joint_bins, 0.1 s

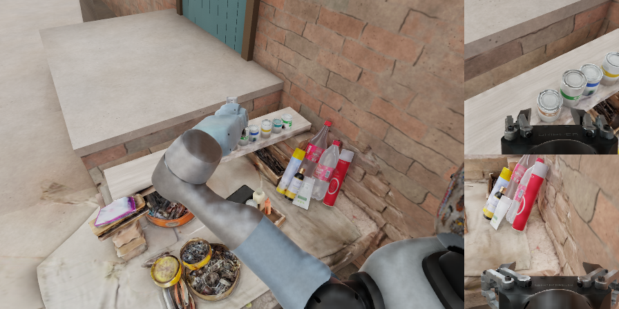R joints -110 78 72 136 17 -33 -39, 303 -334 232, 79 21 -58, 26 -97 0, 104. L joints 110 46 -66 -82 -133 28 -16, 711 318 383, 64 -6 -76, -10 -99 -1, 63. Camera -143 393 1099, 72 -7 -69, -8 -100 1

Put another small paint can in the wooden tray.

128 128 128 128 128 128 128 255 133 135 132 135 126 123 134 158
